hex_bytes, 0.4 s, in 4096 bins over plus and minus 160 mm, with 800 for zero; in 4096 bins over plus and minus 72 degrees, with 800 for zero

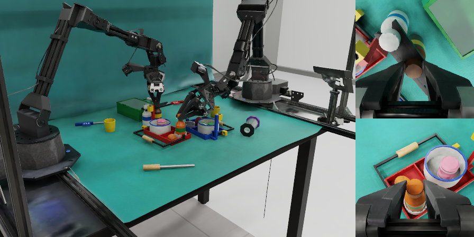R 12 379 1056, -82 55 -14, -17 0 99, 20. L -80 382 1206, 0 100 0, -12 0 99, 22. Camera 463, 0 35 94, 100 0 0

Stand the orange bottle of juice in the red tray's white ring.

7F97FF80680080080073481C7F26C57E87F584E751
